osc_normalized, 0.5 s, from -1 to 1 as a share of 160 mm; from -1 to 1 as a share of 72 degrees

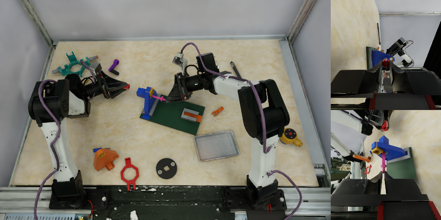R 355 -8 103, 0 93 -36, 69 -26 -68, 7. L 425 168 96, 43 -90 0, 0 0 100, 22. Camera -167 -35 953, 49 4 -87, 1 -100 -4

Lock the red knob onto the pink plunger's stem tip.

[-0.049, -0.106, -0.001, 0.000, 0.001, 0.005, 1.00, 0.000, 0.000, 0.000, 0.000, 0.000, 0.000, 1.00]
